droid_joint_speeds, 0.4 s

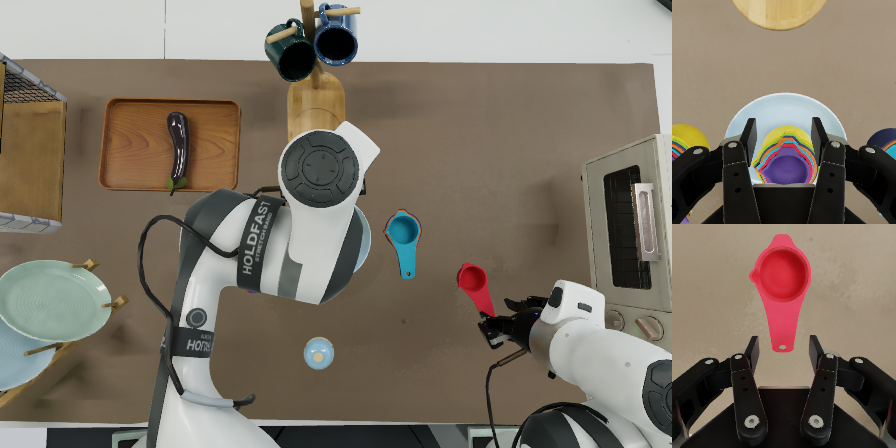R joints 18 -26 -8 -164 -5 146 -9, 366 -325 65, 12 6 -99, 44 -90 0, 54. L joints 91 -46 -112 -87 -40 113 -19, 591 17 123, 14 2 -99, 8 -100 -1, 50. Camera 461 -5 753, 11 0 -99, 0 -100 0

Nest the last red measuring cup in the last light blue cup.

[0.01, 0.16, -0.01, -0.02, 0.01, 0.18, 0.00, 0.39, 0.00, 0.00, 0.00, 0.00, 0.00, 0.00, 0.00, 0.44]
